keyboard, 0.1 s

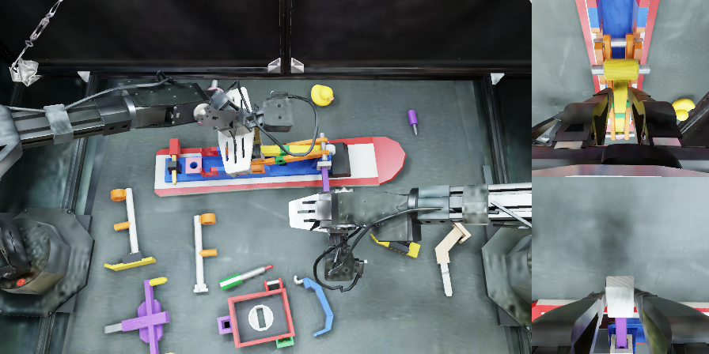R 86 800 230, 0 97 26, -100 1 -3, 23. L -44 761 336, 40 91 4, -5 -2 100, 15. Camera 849, -4 94 35, 100 4 0

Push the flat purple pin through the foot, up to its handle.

R> x23 L> x15
